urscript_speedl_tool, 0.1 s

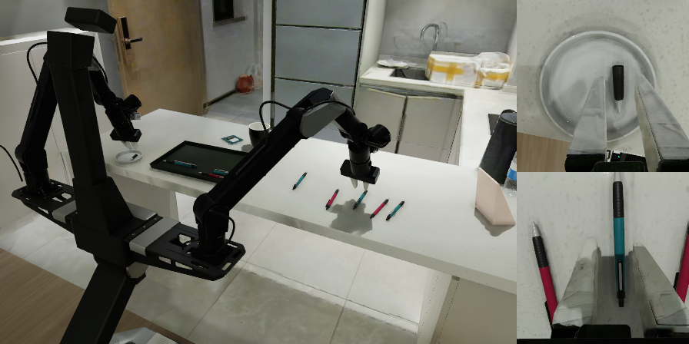R 330 613 1026, 26 88 39, 83 0 -56, 25. L -498 611 1332, 10 91 40, 98 -1 -22, 22. Camera 662, 0 48 88, 100 0 0

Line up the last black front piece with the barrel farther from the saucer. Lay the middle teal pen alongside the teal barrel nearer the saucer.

speedl(in_tool([-0.002, -0.004, -0.001, 0.00, 0.00, 0.00]), a=5) # right
rq_move(189) # right
speedl(in_tool([0.009, 0.005, -0.002, 0.00, 0.00, 0.00]), a=5) # left
rq_move(196) # left
